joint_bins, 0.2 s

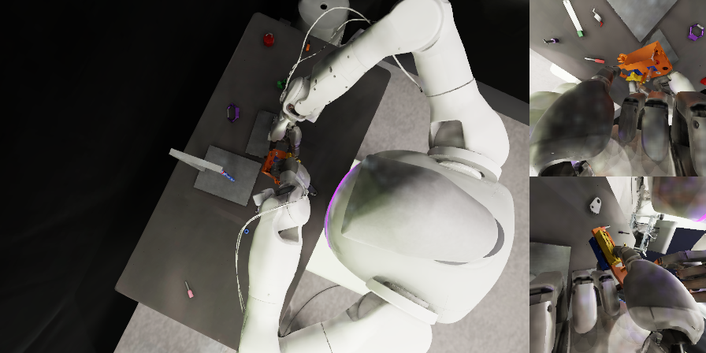R joints 119 -34 -61 101 -30 9 10, 345 -71 136, -59 49 -64, -77 -11 63, 30, tips -53 -67 200, -51 -106 200, -29 -70 100, -9 -76 95, 8 -85 85. L joints 93 -48 -4 124 -143 23 33, 327 13 224, 35 5 -94, 7 -100 -3, 28, tips -47 78 194, -44 113 194, -23 78 97, -4 79 90, 17 85 83. Camera 347 107 1089, 4 -9 -100, -90 -44 0

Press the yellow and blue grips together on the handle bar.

128 128 128 128 128 128 128 0 128 128 128 128 128 128 128 128 128 128 128 128 128 128 128 142 125 123 135 139 131 125 78 128 128 128 128 128 128 128 128 128 128 128 128 128 128 128
